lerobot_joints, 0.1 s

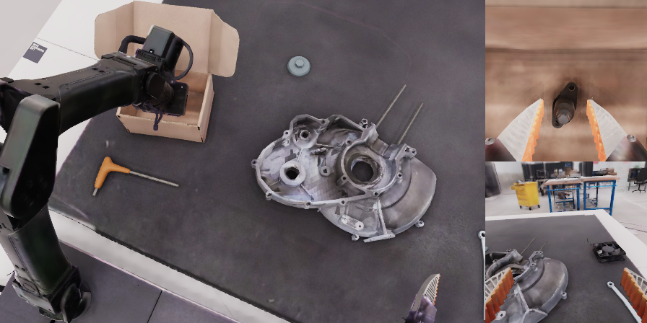R joints 0 1 0 -4 -3 3, 242 -296 196, 100 -4 -8, -5 -100 -5, 90. L joints 1 116 72 -27 -5 -13, 434 296 28, 31 8 -95, 23 -97 -1, 35. Camera 134 3 750, 31 12 -94, 37 -93 0
{"right_j1.pos": -0.2, "right_j2.pos": 0.9, "right_j3.pos": 0.3, "right_j4.pos": -4.4, "right_j5.pos": -2.7, "right_j6.pos": 2.7, "right_grip.pos": 100, "left_j1.pos": 0.6, "left_j2.pos": 116.5, "left_j3.pos": 72.2, "left_j4.pos": -26.8, "left_j5.pos": -4.9, "left_j6.pos": -13.3, "left_grip.pos": 39}

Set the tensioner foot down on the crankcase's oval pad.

{"right_j1.pos": -0.2, "right_j2.pos": 0.9, "right_j3.pos": 0.3, "right_j4.pos": -4.4, "right_j5.pos": -2.7, "right_j6.pos": 2.7, "right_grip.pos": 100, "left_j1.pos": 0.8, "left_j2.pos": 116.5, "left_j3.pos": 72.3, "left_j4.pos": -26.9, "left_j5.pos": -4.7, "left_j6.pos": -12.9, "left_grip.pos": 33}
